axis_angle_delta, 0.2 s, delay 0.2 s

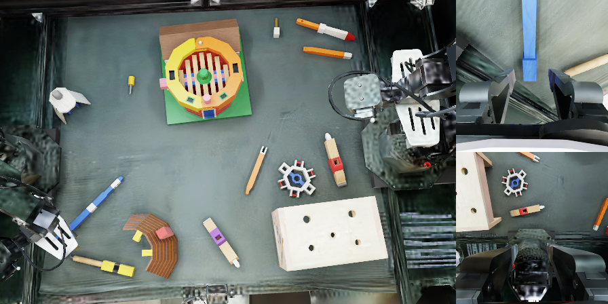R 0 -321 282, 1 4 -100, 100 1 1, 39. L -168 350 39, -20 20 -96, -71 -71 0, 41. Camera -191 -26 901, 23 -2 -97, -5 -100 0

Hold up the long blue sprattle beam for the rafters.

right position: 0.1 0.2 -0.5; rotation: -1.00 -0.02 0.00 1.6; gripper: 3.9
left position: -0.3 0.3 -1.4; rotation: -0.44 0.24 -0.87 0.2; gripper: 4.2
